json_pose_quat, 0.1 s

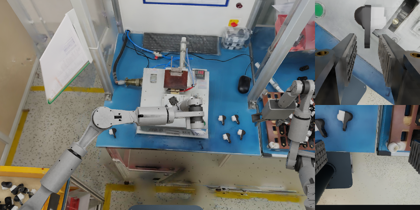R 457 -427 199, 1 -3 -100, -2 -100 3, 81. L 501 -21 230, 33 19 -92, 53 -85 1, 24. Camera 0 17 1302, 45 2 -89, 1 -100 -2
{"right": {"position": [0.457, -0.427, 0.199], "rotation": [0.013, 1.000, -0.008, 0.005], "gripper": 0.081}, "left": {"position": [0.501, -0.021, 0.230], "rotation": [0.047, -0.942, -0.274, -0.189], "gripper": 0.024}}

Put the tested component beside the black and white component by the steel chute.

{"right": {"position": [0.458, -0.425, 0.200], "rotation": [0.013, 1.000, -0.009, 0.006]}, "left": {"position": [0.503, -0.021, 0.227], "rotation": [0.048, -0.942, -0.275, -0.187], "gripper": 0.023}}
